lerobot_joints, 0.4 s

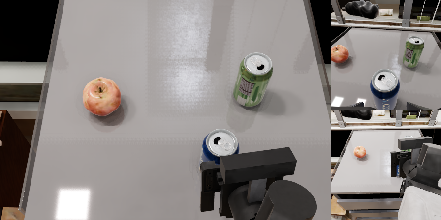R joints -25 87 43 18 -32 -13, 403 -98 118, 92 15 -36, 16 -99 -1, 74. Camera 150 6 756, 50 1 -86, 1 -100 0
{"j1.pos": -24.9, "j2.pos": 86.6, "j3.pos": 43.0, "j4.pos": 18.3, "j5.pos": -31.7, "j6.pos": -13.2, "grip.pos": 100}

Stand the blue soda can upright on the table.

{"j1.pos": -24.9, "j2.pos": 86.1, "j3.pos": 42.8, "j4.pos": 18.6, "j5.pos": -31.6, "j6.pos": -13.1, "grip.pos": 100}
